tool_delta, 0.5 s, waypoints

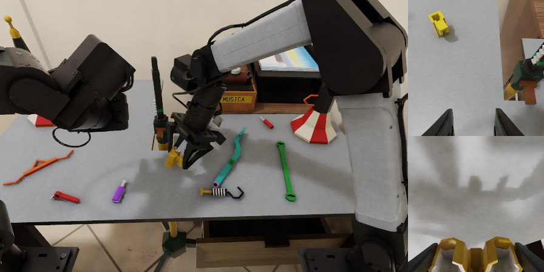R -47 422 407, -39 88 -27, 59 2 -80, 60. L -188 312 417, -6 63 78, 100 -1 9, 34. Camera 465, 2 66 75, 100 -3 0

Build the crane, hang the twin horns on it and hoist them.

R506504522496498503459 L500500500500500500501
